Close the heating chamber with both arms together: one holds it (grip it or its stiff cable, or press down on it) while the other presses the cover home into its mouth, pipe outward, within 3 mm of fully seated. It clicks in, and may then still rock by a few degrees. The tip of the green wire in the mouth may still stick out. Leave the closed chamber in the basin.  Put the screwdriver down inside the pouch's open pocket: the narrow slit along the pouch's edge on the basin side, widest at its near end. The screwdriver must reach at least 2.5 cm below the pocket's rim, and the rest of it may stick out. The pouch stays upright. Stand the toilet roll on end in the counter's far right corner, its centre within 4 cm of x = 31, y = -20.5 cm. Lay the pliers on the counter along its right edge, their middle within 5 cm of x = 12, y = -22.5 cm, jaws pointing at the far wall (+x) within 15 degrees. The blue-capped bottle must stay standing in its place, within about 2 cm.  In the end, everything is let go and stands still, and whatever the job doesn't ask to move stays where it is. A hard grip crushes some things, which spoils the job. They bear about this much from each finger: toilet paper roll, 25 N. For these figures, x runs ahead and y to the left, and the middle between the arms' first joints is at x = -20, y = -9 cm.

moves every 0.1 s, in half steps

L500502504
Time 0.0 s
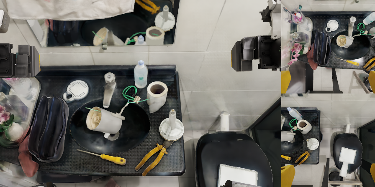C564 R565628334496588547600502505094 L429628331498589545600501503094

L501506513
L505516530502504501500
L510526549502506501500
L518538563502510501500
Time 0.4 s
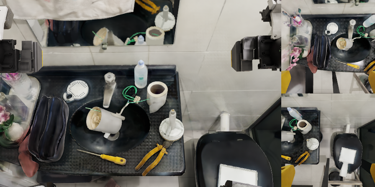C564 R565628334496588547600502505094 L430631337499589546600501501094

L523546576502512501500
L531558584502514501500
L541568590502514501500
L549580591502516501500
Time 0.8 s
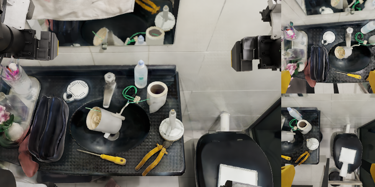C564 R565628334496588547600502505094 L434639350502587549600501494094

L560590593503516499500
L568600588502516501500
L579610582502518501500
L589618573502518501500
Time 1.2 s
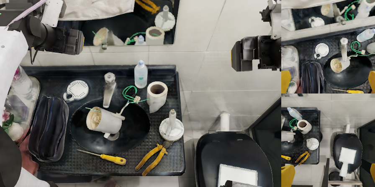C564 R565628334496588547600502505094 L447657369509584553598501483094

L596626562502518501500
L603632548503518499500
L607636534503518499500
L607636517502518501500
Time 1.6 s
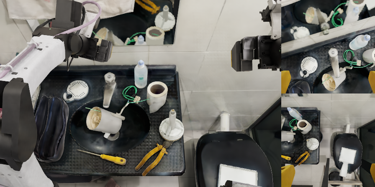C564 R565628334496588547600502505094 L465679379516581556596501471094

L607636502500518500500
L606632489500518500500
L600628476503518499500
L594622465503516499500
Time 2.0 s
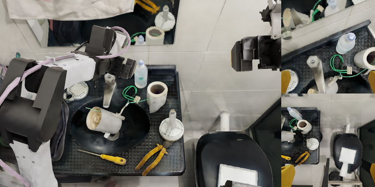C564 R565628334496588547600502505094 L483700378524578557592500460094

L586616453500516500500
L577608447500516500500
L568598443500514500500
L558588441500514500500
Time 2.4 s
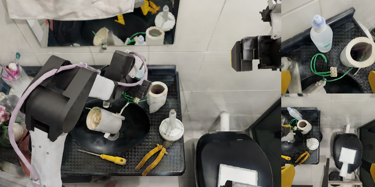C564 R565628334496588547600502505094 L496717370532577556587500451094

L551578443500512500500
L543566446502510501500
L535556451502508501500
L526544457500506500500
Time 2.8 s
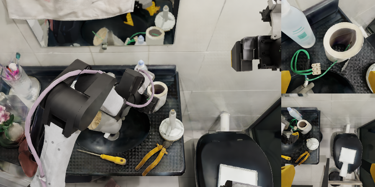C564 R565628334496588547600502505094 L503727362536575555584499446094

L518534466500506500500
L511524478
L507514488
L506508491
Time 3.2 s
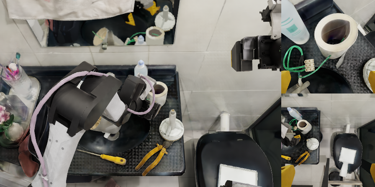C564 R565628334496588547600502505094 L504730359537575554583499444094

L507506494
L507506494
L506506496
L504506495
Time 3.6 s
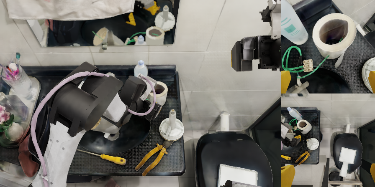C564 R565628334496588547600502505094 L505730358538575554583499444094

L501504498
hold
hold
hold
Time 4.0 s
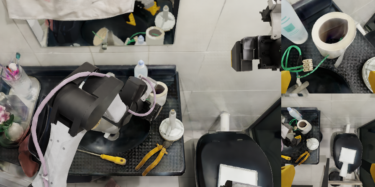C564 R565628334496588547600502505094 L505730358537575554583499444094

R512526496506490502483 L511524500497494503460
R525554493510482502483 L523548503494486504460
R522556487512478503492 L529552508495484502460
R516552483516470502482 L529542525500488500473
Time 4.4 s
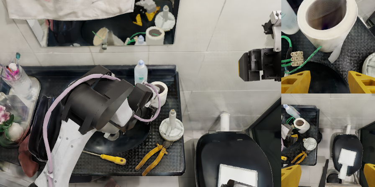C564 R570638333493587549600503509073 L507740355533579552585500447038

R517552485520464504483 L522536537503490497484
R512548486518466503492 L519530538505494498500
R511552489520464504482 L518524535505496498500
R513554490523462503482 L521514539506498496500
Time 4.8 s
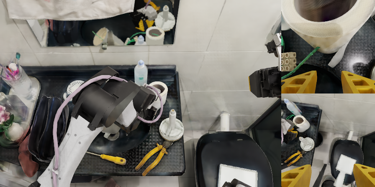C564 R576649331485583554598504521048 L508748358530580552586500449028

R511546489521466502492 L525504540507498494500
R510548491523462503483 L525494540507498494500
R513552494525462503483 L526488543506498496500
R511550494522464505492 L525486540506500496500
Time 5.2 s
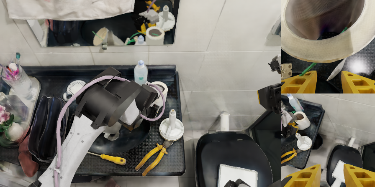C564 R580659328476578557594504534027 L511749361531579553586500450028

R500530500516472502500 L523486544
R493506506514480502500 L523490544
R493494506513488501500 L527490550
R494496504508494501500 L531488558
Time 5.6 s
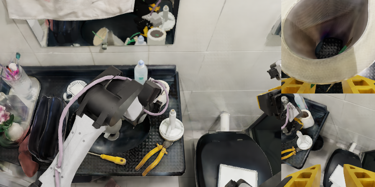C564 R580662328471576558590502543027 L514749365531579553586500450028

R497498503506496502500 L532486560
R497498503506498502500 L529486561
L526486558
L524486553
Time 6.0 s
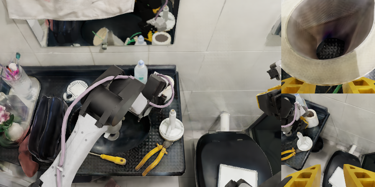C564 R580662329469574560590502544027 L518750371531579553586500450028

L520486547
L513486538
L512486535
L512486535
